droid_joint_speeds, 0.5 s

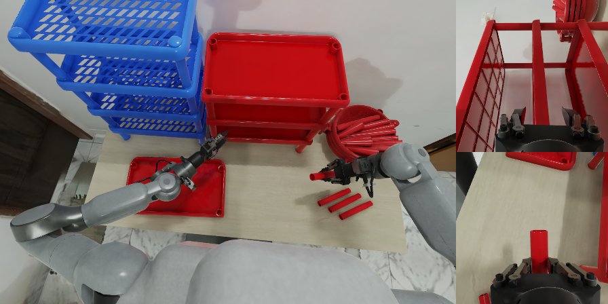R joints 37 0 -76 109 16 -2 -74, 362 -327 230, 5 34 -94, 96 26 14, 26. L joints 34 -25 39 -121 39 18 -15, 463 54 296, 75 -66 -6, -4 4 -100, 62. Camera 121 11 1079, 33 3 -94, 10 -99 0

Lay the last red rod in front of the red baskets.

[-0.35, 0.26, -0.32, -0.10, -0.72, 0.00, 0.40, 1.00, 0.00, 0.00, 0.00, 0.00, 0.00, 0.00, 0.00, 0.30]
